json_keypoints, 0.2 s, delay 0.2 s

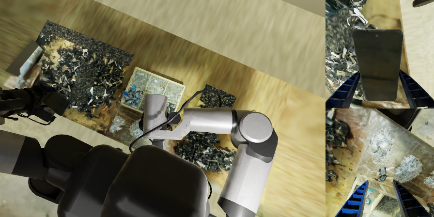R 213 58 66, -1 1 -100, -50 87 1, 50. L 136 522 28, 34 -7 -94, -92 20 -34, 76. Camera 137 -3 1020, 15 7 -99, 41 -91 0
{"right": {"points": [214.5, 57.5, 185.9, 230.8, 28.0, 65.6, 196.0, 88.2, 66.2]}, "left": {"points": [96.2, 530.5, 140.4, 92.3, 532.1, 11.2, 180.7, 512.6, 44.2]}}

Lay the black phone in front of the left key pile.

{"right": {"points": [216.3, 64.9, 171.1, 232.2, 35.3, 51.0, 198.9, 95.1, 51.3]}, "left": {"points": [96.9, 530.4, 140.6, 87.6, 532.8, 9.1, 187.5, 510.9, 46.8]}}
